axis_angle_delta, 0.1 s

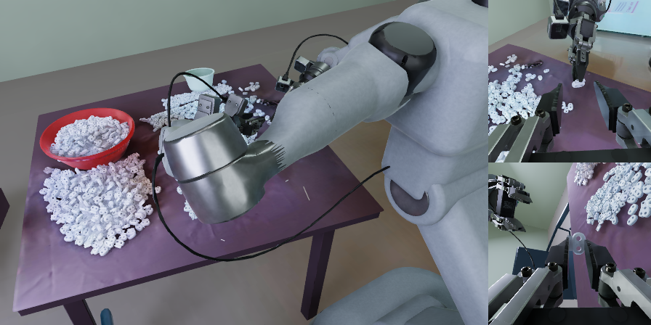R 394 168 153, -34 89 -29, 41 -14 -90, 18. L 361 240 204, 45 -83 -34, -88 -47 0, 33. Camera -405 691 784, 68 -37 -64, -47 -88 0

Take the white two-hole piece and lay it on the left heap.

right position: -0.9 1.5 2.0; rotation: 0.39 0.78 -0.50 15.2; gripper: 1.2
left position: 0.0 0.0 0.0; rotation: -0.18 0.44 -0.88 0.1; gripper: 3.3
